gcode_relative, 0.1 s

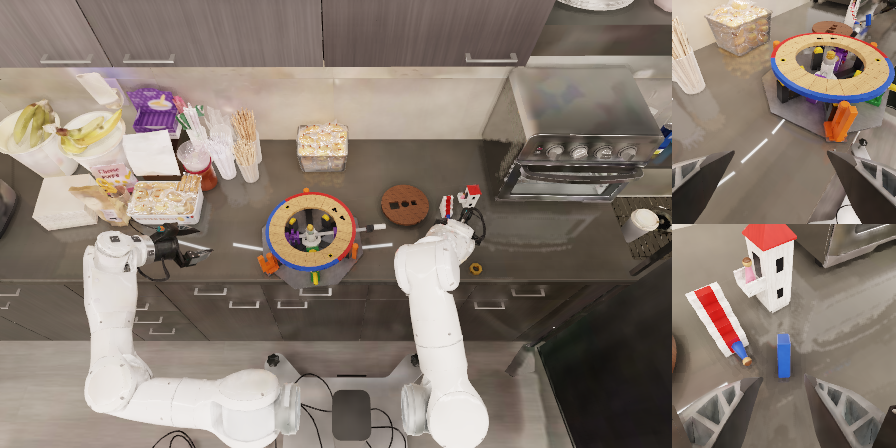R 579 -370 66, 59 -34 -73, -50 -87 0, 32. L 467 423 174, 50 -62 -61, -78 -62 -1, 77. Camera -111 26 1234, 51 1 -86, 1 -100 -1

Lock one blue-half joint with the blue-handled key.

T1 G91 G1 X0.3 Y-1.1 Z-0.6 A0.0 B0.0 C0.0 S31.4
T2 G91 G1 X0.0 Y0.0 Z0.0 A0.0 B0.0 C0.0 S77.2
